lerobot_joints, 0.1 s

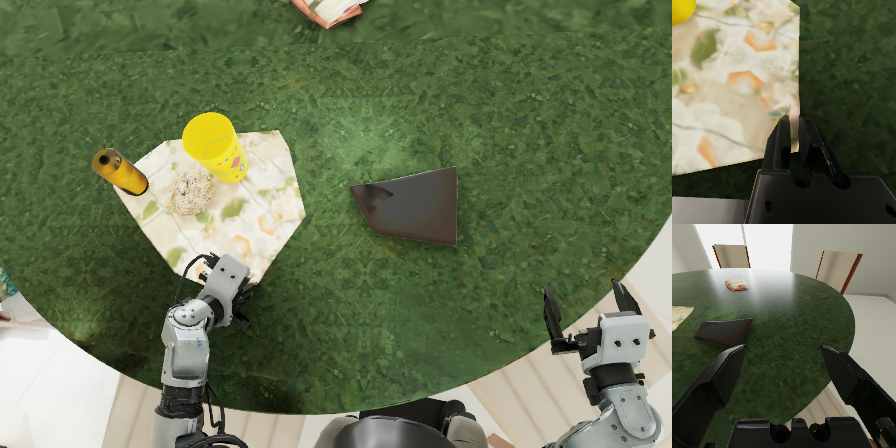R joints -27 -8 -32 -50 -24 72 67, 308 -204 160, 93 27 -26, 27 -96 -2, 82. L joints -3 54 22 -12 -18 55 -47, 255 297 12, 57 -24 -79, -40 -92 -1, 9. Camera 145 24 866, 27 16 -95, 19 -97 -11
{"right_j1.pos": -27.1, "right_j2.pos": -7.5, "right_j3.pos": -31.8, "right_j4.pos": -49.7, "right_j5.pos": -24.2, "right_j6.pos": 72.0, "right_j7.pos": 66.9, "right_grip.pos": 100, "left_j1.pos": -3.2, "left_j2.pos": 53.9, "left_j3.pos": 22.0, "left_j4.pos": -12.4, "left_j5.pos": -17.6, "left_j6.pos": 55.4, "left_j7.pos": -47.2, "left_grip.pos": 11}

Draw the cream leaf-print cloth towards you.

{"right_j1.pos": -27.1, "right_j2.pos": -7.5, "right_j3.pos": -31.8, "right_j4.pos": -49.7, "right_j5.pos": -24.2, "right_j6.pos": 72.0, "right_j7.pos": 66.9, "right_grip.pos": 100, "left_j1.pos": -0.2, "left_j2.pos": 51.7, "left_j3.pos": 24.4, "left_j4.pos": -19.3, "left_j5.pos": -18.6, "left_j6.pos": 59.4, "left_j7.pos": -45.3, "left_grip.pos": 0}
